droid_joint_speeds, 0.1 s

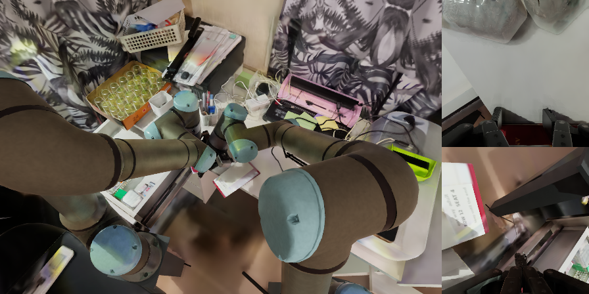R joints 119 -62 106 -122 -60 -9, 333 181 18, -41 35 -84, -45 72 52, 0. L joints 63 -80 131 -141 -90 117, 433 234 12, 0 0 -100, 60 -80 0, 54. Camera -10 20 873, 49 11 -87, 22 -98 0

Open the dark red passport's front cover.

[-0.03, -0.10, 0.12, -0.19, 0.06, -0.05, 1.00, 0.00, 0.00, 0.00, 0.00, 0.00, 0.00, 0.39]
